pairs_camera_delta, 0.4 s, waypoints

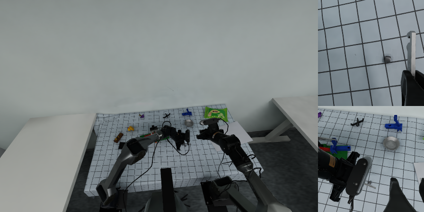R 258 144 733, -12 -3 99, 98 -18 12, 28. L 177 274 935, 50 56 66, -15 80 -57, 5. Camera 984, -3 -66 -75

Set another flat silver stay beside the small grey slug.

R: position x=+0 y=+5 z=+2 rotation rx=-0.9 ry=+0.2 rz=-0.6 grip=+1 | L: position x=+8 y=+64 z=+3 rotation rx=-3.9 ry=+2.2 rz=+7.6 grip=-5
